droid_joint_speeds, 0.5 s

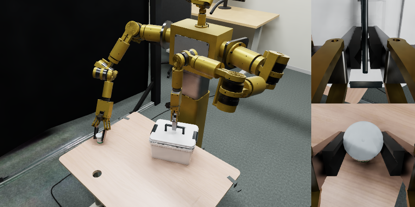R joints -61 65 73 -100 24 90 15, 568 -229 38, 48 18 -86, 35 -94 0, 39. L joints -15 81 6 -95 -105 87 -36, 336 141 189, 0 0 -100, -90 -44 0, 7. Camera 1126 716 1000, -61 -55 -56, -67 74 0

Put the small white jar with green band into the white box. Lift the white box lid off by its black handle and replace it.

[0.20, 0.14, -0.07, -0.17, -0.03, 0.37, 0.10, 1.00, -0.18, -0.18, -0.14, -0.03, -0.18, 0.20, 0.11, 1.00]
